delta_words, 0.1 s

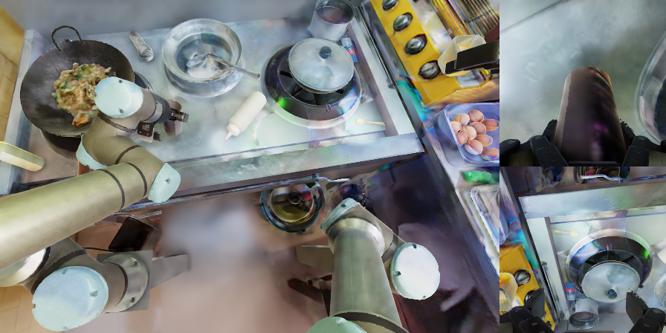R 432 322 315, -1 88 48, -100 1 -5, 87. L -229 647 401, 3 89 44, -97 -8 23, 68. Camera 753, 4 94 33, 100 -4 0

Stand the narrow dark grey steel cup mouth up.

L right 7 up 3 away 2 tipaway 13 ccw 4 tipright 6 close 41
